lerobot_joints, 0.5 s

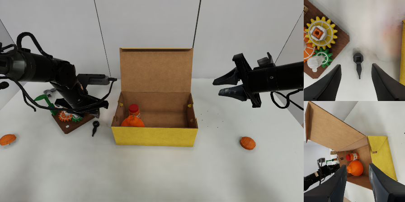R joints -11 93 -54 72 53 -33, 385 -215 197, 50 66 -55, -19 -54 -82, 35. L joints -14 110 -70 8 38 -16, 404 206 71, 26 -1 -97, -8 -100 -1, 48. Camera 15 -16 491, 73 1 -68, -1 -100 -2
{"right_j1.pos": -10.9, "right_j2.pos": 93.4, "right_j3.pos": -54.1, "right_j4.pos": 72.0, "right_j5.pos": 53.1, "right_j6.pos": -32.8, "right_grip.pos": 35, "left_j1.pos": -14.0, "left_j2.pos": 109.9, "left_j3.pos": -70.0, "left_j4.pos": 7.7, "left_j5.pos": 37.8, "left_j6.pos": -15.9, "left_grip.pos": 48}

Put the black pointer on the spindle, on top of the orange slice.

{"right_j1.pos": -10.9, "right_j2.pos": 93.4, "right_j3.pos": -54.1, "right_j4.pos": 72.0, "right_j5.pos": 53.1, "right_j6.pos": -32.8, "right_grip.pos": 35, "left_j1.pos": -14.6, "left_j2.pos": 112.3, "left_j3.pos": -68.3, "left_j4.pos": 9.6, "left_j5.pos": 33.6, "left_j6.pos": -21.8, "left_grip.pos": 48}
